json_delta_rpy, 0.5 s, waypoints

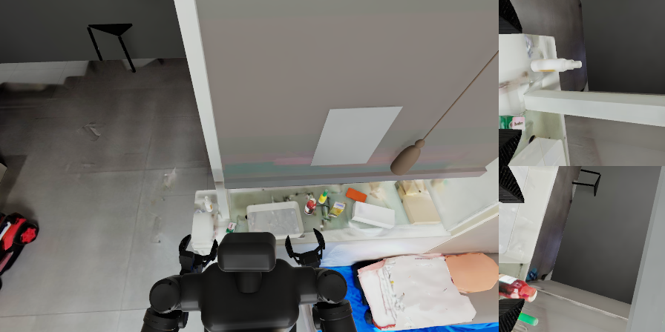R 267 -234 162, 98 12 -15, 15 -96 23, 105. L 269 185 140, 91 -23 -34, -24 -97 2, 104. Camera -130 4 1331, 53 -3 -85, -5 -100 0

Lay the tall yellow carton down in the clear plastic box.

{"right": {"position": {"x": 20.2, "y": -47.6, "z": -18.1}, "rotation": {"roll": -15.0, "pitch": -24.7, "yaw": 4.1}, "grip": 0.89}, "left": {"position": {"x": 32.3, "y": -90.2, "z": -68.2}, "rotation": {"roll": 5.6, "pitch": 10.6, "yaw": -7.7}, "grip": 0.68}}
